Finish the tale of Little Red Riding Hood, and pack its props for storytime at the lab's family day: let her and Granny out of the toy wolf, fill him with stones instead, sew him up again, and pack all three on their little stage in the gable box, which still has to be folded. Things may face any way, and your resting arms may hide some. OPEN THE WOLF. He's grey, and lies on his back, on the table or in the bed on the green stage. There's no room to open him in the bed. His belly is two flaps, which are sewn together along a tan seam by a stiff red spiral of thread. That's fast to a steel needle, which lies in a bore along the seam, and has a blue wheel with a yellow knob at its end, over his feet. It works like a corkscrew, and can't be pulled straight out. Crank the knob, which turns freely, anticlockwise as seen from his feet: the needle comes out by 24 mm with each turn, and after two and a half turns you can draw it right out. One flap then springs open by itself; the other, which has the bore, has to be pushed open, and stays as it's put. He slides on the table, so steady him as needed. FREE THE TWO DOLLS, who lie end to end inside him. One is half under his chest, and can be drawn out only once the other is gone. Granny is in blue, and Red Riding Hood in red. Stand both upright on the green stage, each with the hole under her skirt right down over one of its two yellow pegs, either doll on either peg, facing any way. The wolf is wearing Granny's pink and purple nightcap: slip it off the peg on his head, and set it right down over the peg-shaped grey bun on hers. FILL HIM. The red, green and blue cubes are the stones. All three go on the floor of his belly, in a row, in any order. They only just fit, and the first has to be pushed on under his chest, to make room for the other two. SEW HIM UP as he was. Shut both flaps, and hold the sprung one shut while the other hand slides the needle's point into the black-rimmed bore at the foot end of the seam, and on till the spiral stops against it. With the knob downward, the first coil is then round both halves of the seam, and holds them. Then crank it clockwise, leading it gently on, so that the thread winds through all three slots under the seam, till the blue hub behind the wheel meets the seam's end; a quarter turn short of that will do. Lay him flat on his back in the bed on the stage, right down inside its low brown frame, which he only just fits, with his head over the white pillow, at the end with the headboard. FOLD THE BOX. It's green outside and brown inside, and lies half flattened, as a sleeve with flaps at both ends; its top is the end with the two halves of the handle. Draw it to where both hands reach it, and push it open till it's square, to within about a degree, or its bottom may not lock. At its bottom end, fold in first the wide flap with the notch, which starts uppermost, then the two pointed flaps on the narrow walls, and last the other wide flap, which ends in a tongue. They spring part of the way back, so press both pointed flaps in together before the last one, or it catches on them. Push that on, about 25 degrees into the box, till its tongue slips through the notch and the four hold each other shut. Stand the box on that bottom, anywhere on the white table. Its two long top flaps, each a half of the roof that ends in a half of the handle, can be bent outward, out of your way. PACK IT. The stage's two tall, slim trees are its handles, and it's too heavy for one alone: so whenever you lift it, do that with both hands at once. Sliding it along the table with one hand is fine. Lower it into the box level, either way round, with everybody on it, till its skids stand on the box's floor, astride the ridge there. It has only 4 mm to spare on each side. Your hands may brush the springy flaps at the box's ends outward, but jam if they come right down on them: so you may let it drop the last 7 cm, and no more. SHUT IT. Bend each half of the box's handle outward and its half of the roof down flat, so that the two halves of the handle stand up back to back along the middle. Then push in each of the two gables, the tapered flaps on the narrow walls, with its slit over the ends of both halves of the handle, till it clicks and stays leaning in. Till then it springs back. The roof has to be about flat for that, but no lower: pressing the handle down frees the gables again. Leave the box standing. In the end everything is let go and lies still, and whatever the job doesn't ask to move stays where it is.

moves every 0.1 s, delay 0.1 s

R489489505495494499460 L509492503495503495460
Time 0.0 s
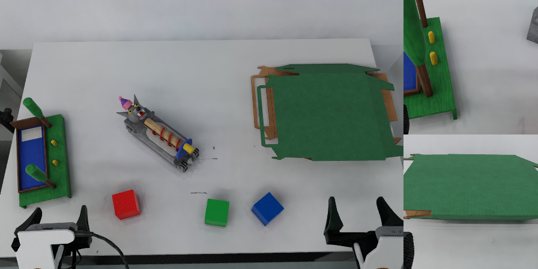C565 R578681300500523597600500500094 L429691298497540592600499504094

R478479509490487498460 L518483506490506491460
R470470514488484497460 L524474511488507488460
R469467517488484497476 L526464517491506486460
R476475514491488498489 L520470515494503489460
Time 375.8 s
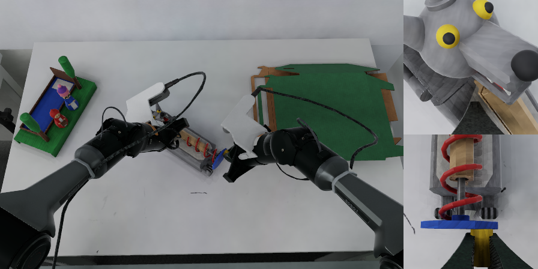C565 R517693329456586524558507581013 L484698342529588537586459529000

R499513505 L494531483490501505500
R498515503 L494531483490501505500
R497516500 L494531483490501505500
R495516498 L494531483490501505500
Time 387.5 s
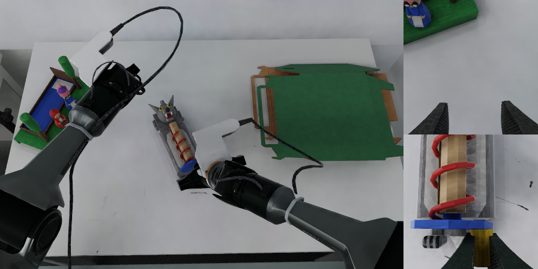C565 R502695322474587543591507541013 L450679361470586542568488572040

R502499502 L489502496498499506500
R502499502500500500514 L489502496498499506500
R502499502500500500505 L489503495497499506500
R502499502 L489503496497499506500
L490502496498499506500
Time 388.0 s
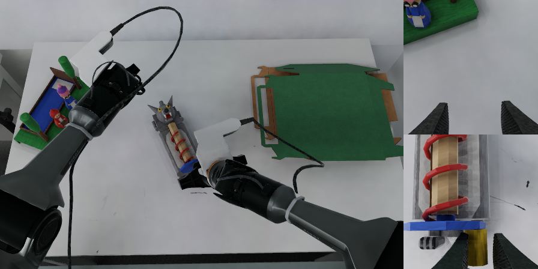C565 R502695322475587543592507540020 L450679361470586542568488572040

L490502496498499506500
L490502496498499506500
L490502496497499506500
R499499500501499500518 L490502496497499506500
R499499500501499500518 L491503495498499506500
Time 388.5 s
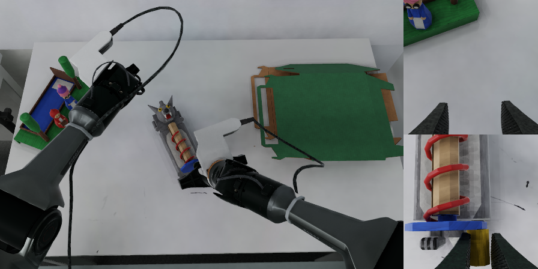C565 R503695323475587543592507540022 L450678361469585542568489573040

R499499499501499500509 L492502496498499505500
L492502496498499505500
R498499499 L493503496498499504500
R498500499 L493503496498499504500
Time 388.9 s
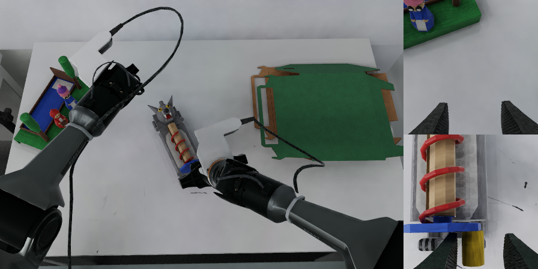C565 R503695323475587543592507540035 L449678361468585542568490573040

R500486496 L493503496498499504500
R502473493 L493503496498499504500
R513470491500503503477 L493503496497499504500
R523473490500507505477 L494503496498499504500
